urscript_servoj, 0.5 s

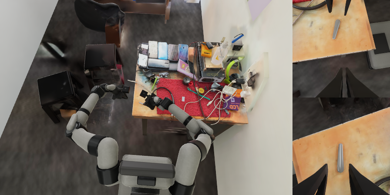R joints -33 27 -52 -97 19 42 -29, 478 39 56, 21 59 -78, 94 -34 0, 31. L joints -34 47 -36 -82 6 -3 -76, 488 174 91, -9 -61 -78, -99 13 1, 5. Camera -39 3 1226, 43 2 -90, 7 -100 1
servoj([-0.5752, 0.4776, -0.9054, -1.6893, 0.3235, 0.7256, -0.5058]) # right
rq_move(168) # right
servoj([-0.6021, 0.8156, -0.6303, -1.4249, 0.1118, -0.0566, -1.3286]) # left
rq_move(242) # left

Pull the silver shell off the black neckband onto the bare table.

halt
